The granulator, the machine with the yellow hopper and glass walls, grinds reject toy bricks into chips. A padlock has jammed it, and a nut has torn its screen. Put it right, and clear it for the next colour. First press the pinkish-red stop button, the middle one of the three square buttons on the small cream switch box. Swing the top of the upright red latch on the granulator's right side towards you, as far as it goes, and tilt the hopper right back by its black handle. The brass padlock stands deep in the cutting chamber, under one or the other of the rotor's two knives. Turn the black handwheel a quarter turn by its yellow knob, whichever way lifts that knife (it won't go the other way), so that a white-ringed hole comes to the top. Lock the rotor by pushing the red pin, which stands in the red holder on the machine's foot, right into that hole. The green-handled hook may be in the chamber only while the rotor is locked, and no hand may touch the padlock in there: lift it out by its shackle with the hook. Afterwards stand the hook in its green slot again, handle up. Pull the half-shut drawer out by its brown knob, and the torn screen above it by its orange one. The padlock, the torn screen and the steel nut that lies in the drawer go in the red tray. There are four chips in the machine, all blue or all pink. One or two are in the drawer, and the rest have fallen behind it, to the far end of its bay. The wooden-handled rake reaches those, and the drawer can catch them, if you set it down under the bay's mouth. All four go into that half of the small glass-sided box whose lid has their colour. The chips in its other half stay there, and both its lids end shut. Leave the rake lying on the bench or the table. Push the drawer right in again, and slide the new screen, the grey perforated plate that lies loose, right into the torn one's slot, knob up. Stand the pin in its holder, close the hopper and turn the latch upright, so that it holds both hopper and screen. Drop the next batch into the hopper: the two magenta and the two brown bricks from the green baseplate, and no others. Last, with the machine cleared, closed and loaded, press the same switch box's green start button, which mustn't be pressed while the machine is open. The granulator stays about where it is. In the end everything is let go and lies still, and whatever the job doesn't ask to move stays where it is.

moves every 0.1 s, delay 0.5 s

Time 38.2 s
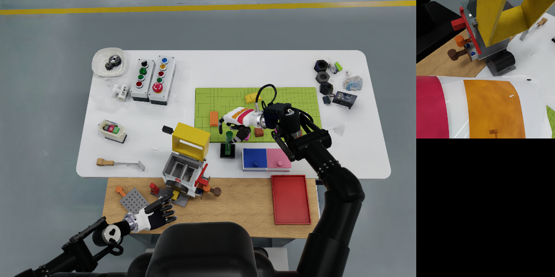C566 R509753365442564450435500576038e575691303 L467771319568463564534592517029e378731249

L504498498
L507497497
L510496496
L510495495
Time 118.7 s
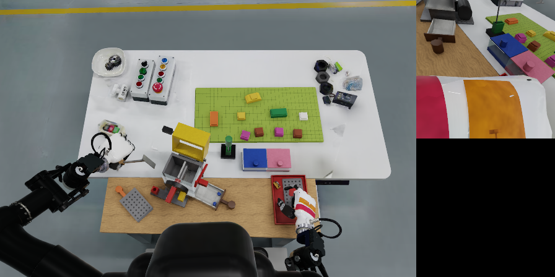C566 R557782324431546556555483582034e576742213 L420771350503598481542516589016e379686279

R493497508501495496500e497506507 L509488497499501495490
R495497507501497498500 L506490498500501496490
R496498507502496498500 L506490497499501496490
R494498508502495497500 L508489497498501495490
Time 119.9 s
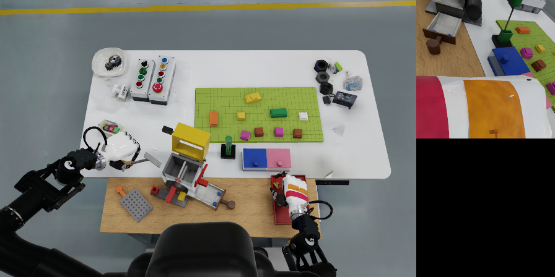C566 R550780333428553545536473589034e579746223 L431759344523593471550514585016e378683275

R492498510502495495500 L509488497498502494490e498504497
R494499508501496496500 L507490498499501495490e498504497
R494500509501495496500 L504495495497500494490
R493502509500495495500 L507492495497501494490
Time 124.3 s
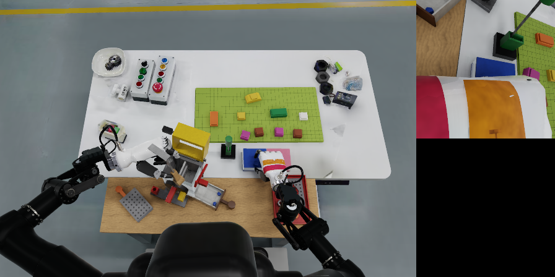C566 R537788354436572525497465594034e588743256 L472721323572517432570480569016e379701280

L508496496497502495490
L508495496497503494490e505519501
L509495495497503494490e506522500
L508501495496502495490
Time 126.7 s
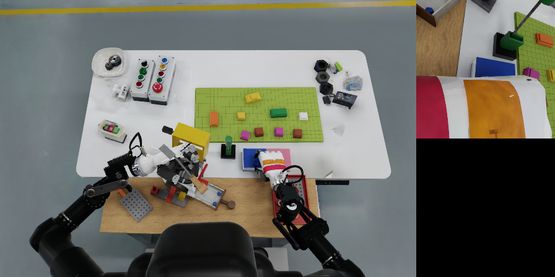C566 R537788354436572525497465594034e588743256 L486712316561482423570466563016e390730281

hold
hold
hold
hold
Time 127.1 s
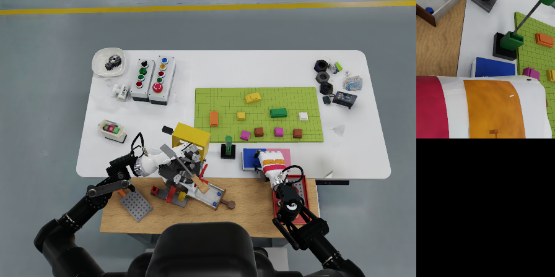C566 R537788354436572525497465594035e588743256 L487711316561481423569465563016e391732281

R500500500500500500470
R500500500500500500469
R500500500500500500487
R500500501500500500491
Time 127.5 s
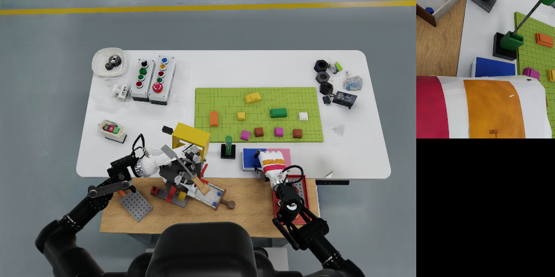C566 R537788354436572525497465594035e588743256 L487712316560480423569465563016e392733281

R500500501500500500491
R500500501500500500491
R500497501496500500490
R500495502491500500490
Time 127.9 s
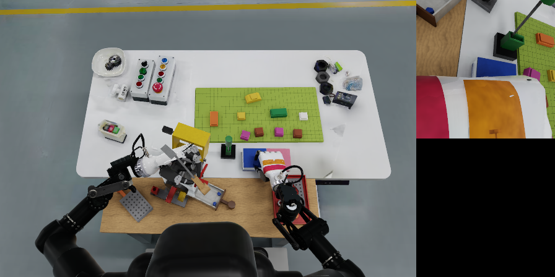C566 R537788354436572525496465594019e588743256 L487711316560480423569465563016e392733281

R500492503486499499490
R500490504484499499490
R500487506484500499490
R500487507484500500490
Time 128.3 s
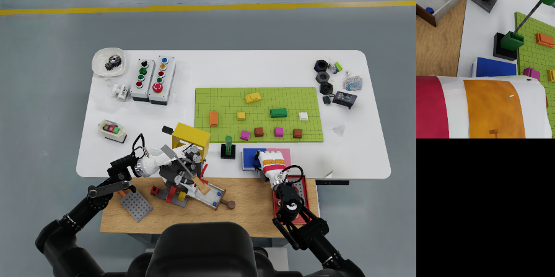C566 R537788354435573524497466594019e588743257 L487711316560480423569465563016e392733281

R500488509484500500490e485496530
R500488509483500500490e483493532
R499489510483500500490
R499489510483500500490
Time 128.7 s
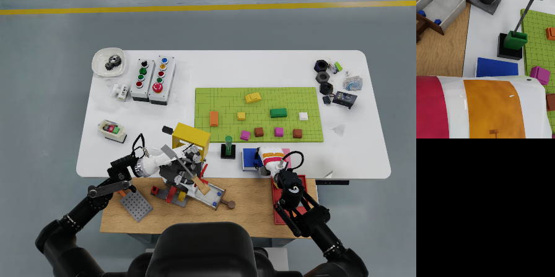C566 R537786354435576507496487599019e588740264 L487711316560480423569465563016e392733281

R499490511483500500490
R499491511483500499490e488467537
R499494508491501499531e496476523
R502496504498500499531
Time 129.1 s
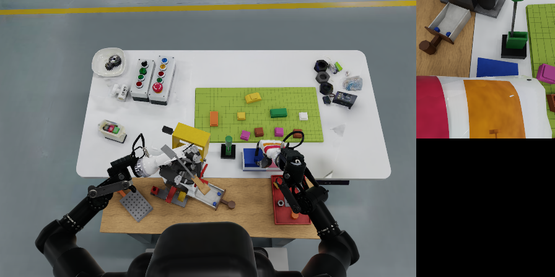C566 R537782356435575488496513599019e583737277 L487711316560480423569465563016e392733281

R502498501500500500521
R501501499500500500506
hold
R501501499
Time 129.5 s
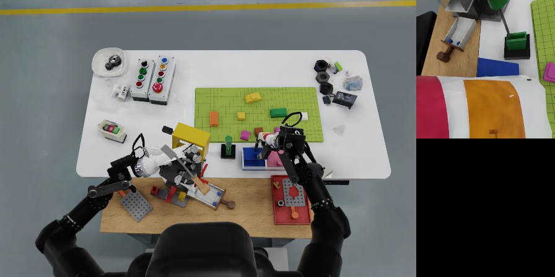C566 R537779359435570471496535593020e578729290 L487711316560480423569465563016e392733281

R501501499
R501499499504500501500
R502496500509501503500
R504494500513502506505
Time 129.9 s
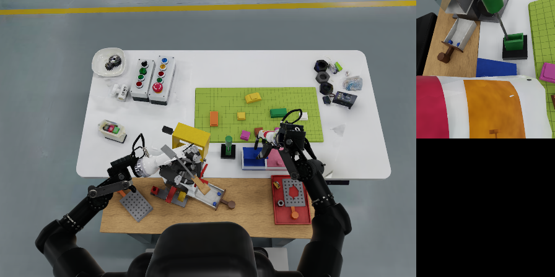C566 R537778360435570471496536593040e578727291 L487711316560480423569465563016e392733281

R505493500515503507505e530502473
R506493499516503507506e530501470
R507494498516503506505
R506496496516503507505
R505498495516502508500
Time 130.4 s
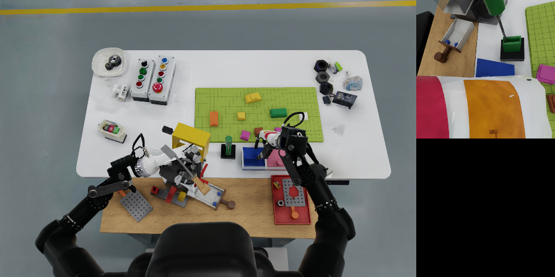C566 R537777361432570477496527596040e582728287 L487711316560480423569465563016e392733281

R507502493516503508500
R507504491516503507500
R507505490516503507500
R506505490516503508500
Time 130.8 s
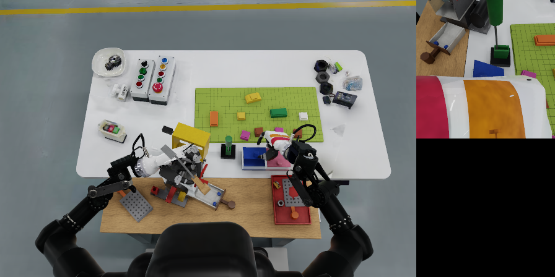C566 R539773361425566497499503600043e591731276 L487711316560480423569465563016e392733281

R506506490515503508500
R506506491515503507500
R507506492515503507500
R506506492515503508500
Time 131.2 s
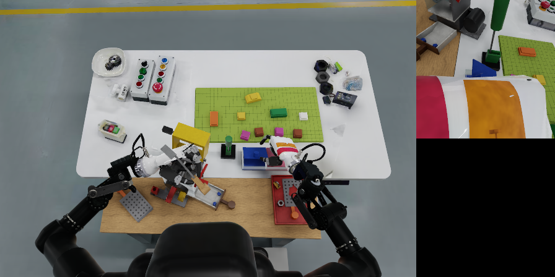C566 R541773360419557516503478597044e594735262 L487711316560480423569465563016e392733281

R507511501510503505500
R506515510505502503500
R503503518503501502500
R501491521
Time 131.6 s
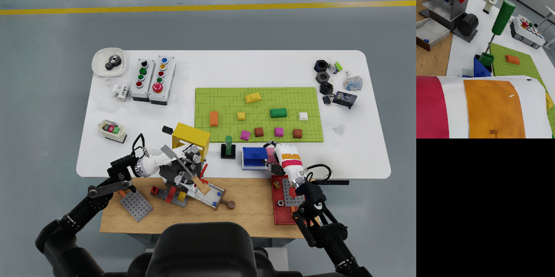C566 R543773357415543531510455589044e593740251 L487711316560480423569465563016e392733281

R500482523
R500481523
R500483524
R501486525
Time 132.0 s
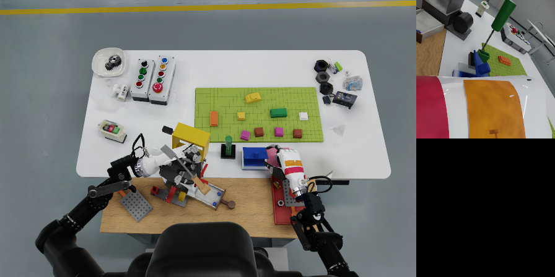C566 R546777358414533538515445582044e588744249 L487711316560480423569465563016e392733281

R500491524
R499494522
R499497513
R502495500
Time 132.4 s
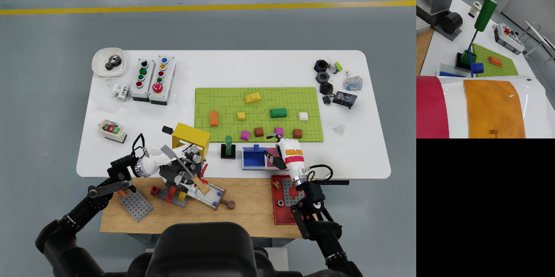C566 R546772367413532538516445582044e587743256 L487711316560480423569465563016e392733281

R504495492
R506495492
R505497494
R504496495
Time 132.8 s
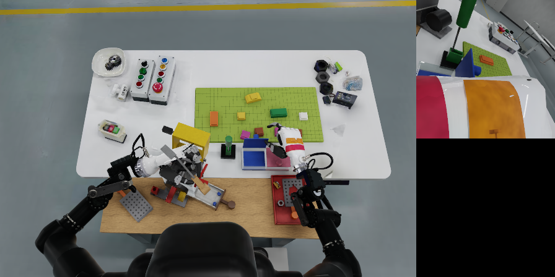C566 R546769375414532539516444582044e586742263 L487711316560480423569465563016e392733281

R504497494
R504497494
R504497495
R504496495
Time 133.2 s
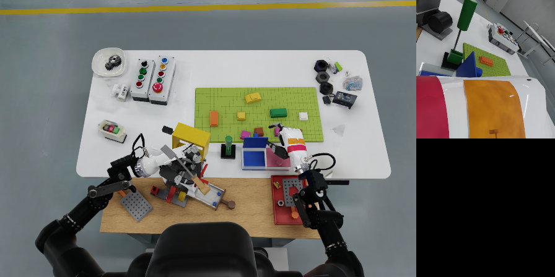C566 R548767373413532539516444582044e587742261 L487711316560480423569465563016e392733281

R503498497
hold
hold
hold
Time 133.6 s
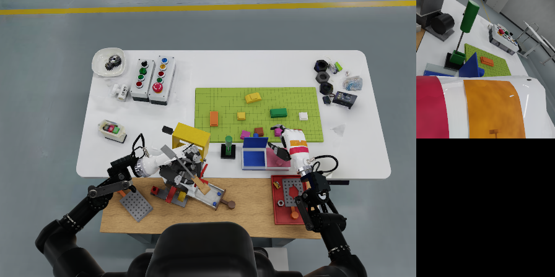C566 R549766371413532539516444582044e589741259 L487711316560480423569465563016e392733281

R494496494498496503500
R488492488496492506500
R482487482495489508500
R479486479494487509500
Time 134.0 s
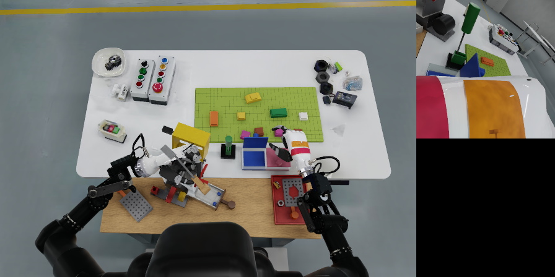C566 R550765370413532539516444582044e590741258 L487711316560480423569465563016e392733281

R478485478493486510500
R480485478493486510500
R479485478493486510500
R479484479493486510500
R478484479493486510500
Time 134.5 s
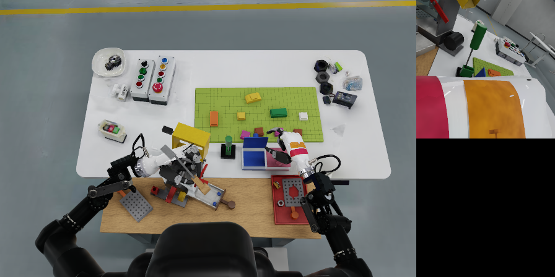C566 R544762365407525526511451587044e592739257 L487711316560480423569465563016e392733281

R478484479493487509500
R478485479492486509500
R478485479492486509500
R479486480492486509500
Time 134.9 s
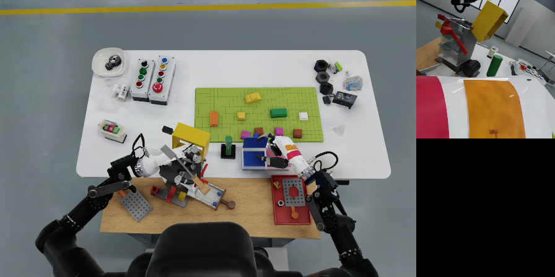C566 R535756355401511504499462592044e594737257 L487711316560480423569465563016e392733281

R479485479492486510500
R479485479493486510500
R478485479493486510500
R478485479492486510500
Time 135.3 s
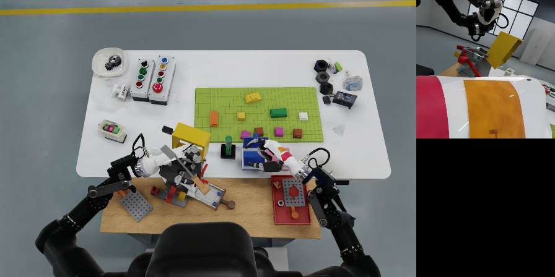C566 R526750346401496484485472595044e595735259 L487711316560480423569465563016e392733281

R477485479492486510500
R477486479492487510500
R477485478492487511500
R477486478492486511500
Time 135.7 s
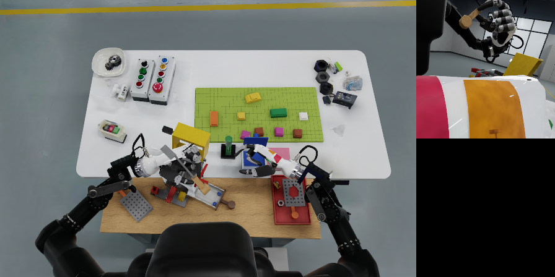C566 R517744337408480466470479593044e594735263 L487711316560480423569465563016e392733281

R477486478492486510500
R486491487495492506500
R487492489496493505500
R486491487495491506500e494498510
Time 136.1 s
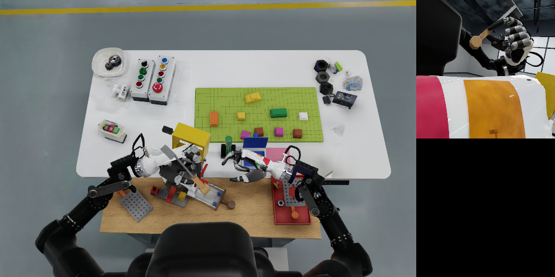C566 R509738329421462453455484588044e590737267 L487711316560480423569465563016e392733281

R485491486495491506500e494498511
R492496493498495503500
R493496494498496503500
R492495493497495503500
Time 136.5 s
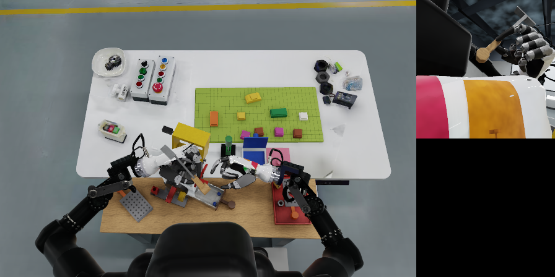C566 R502733321434449445444486581044e586739270 L487711316560480423569465563016e392733281

R492495492497495503500
R494497494498496502500
R495497495499497502500e500496506
R495497496499497502500e500496507
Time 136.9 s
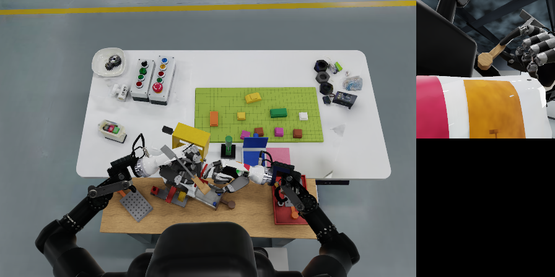C566 R498730317443441442437486577045e584739273 L487711316560480423569465563016e392733281

R495498496499497501500
R495497496498497502500
R496497497
R498499499
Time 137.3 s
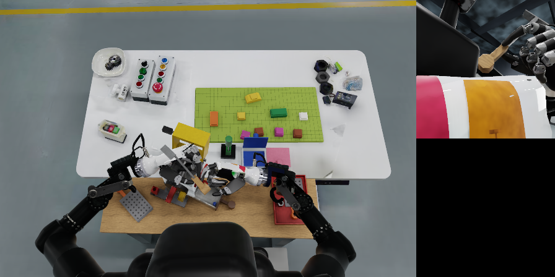C566 R495728315449437441433486573045e582740274 L487711316560480423569465563016e392733281

hold
hold
hold
R498492498
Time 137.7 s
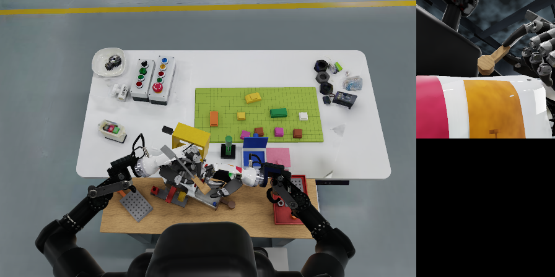C566 R494727313453435441431486571045e582739276 L487711316560480423569465563016e392733281

R498484496
R499481494
R500483495
R501491497501500499464e509491503
R501497499501500499464e505493504
R500500500500500499483
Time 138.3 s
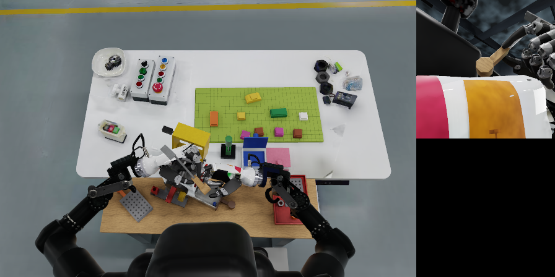C566 R493725313453434441431486571045e582739276 L487711316560480423569465563016e392733281

R500500500500500500490
R500500500500500500490
R500500500500500500490
hold
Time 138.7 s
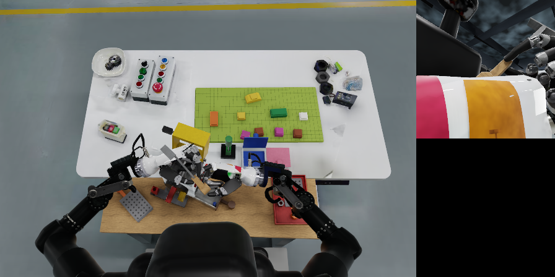C566 R493720311453435441431486571028e585736276 L487711316560480423569465563016e392733281

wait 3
L499500500500501499522
L499500500500501499522
L500500500500500500515
L501501500500500500505
hold
hold
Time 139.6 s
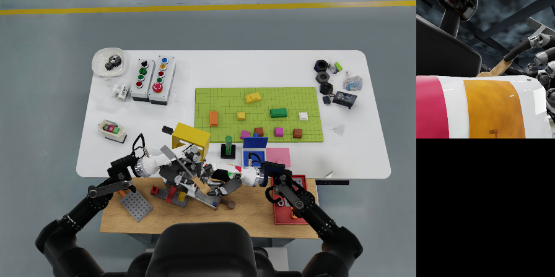C566 R493720311453435441430486571025e585736276 L487711316560480423569465563016e392733281

hold
L496502504
L492503509
L491503512
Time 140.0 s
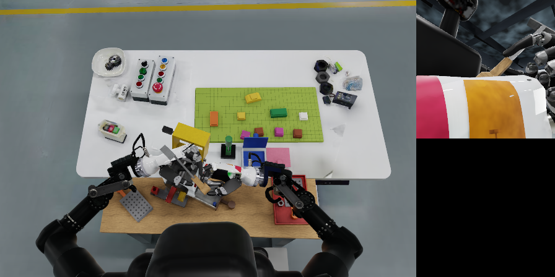C566 R493720311453435441430486571025e585736276 L487711316560480422569465563029e392733281

L491503512e505507499
L491503511500499501500e507510498
Re503495503 L491507508499498502500
Re503494504 L491510506500497504500
